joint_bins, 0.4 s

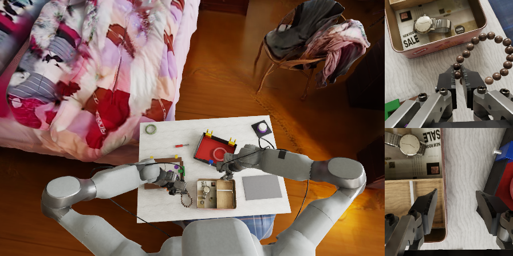R joints 38 40 -97 108 57 -37 -26, 397 -118 114, 4 27 -96, 99 -13 1, 48. L joints -36 -41 102 -110 -42 9 38, 315 74 112, -16 -48 -86, -95 31 0, 8. Camera 49 49 1391, 44 -2 -90, -6 -100 -1

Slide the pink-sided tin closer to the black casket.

139 121 110 113 138 147 128 147 137 112 117 122 109 151 104 0
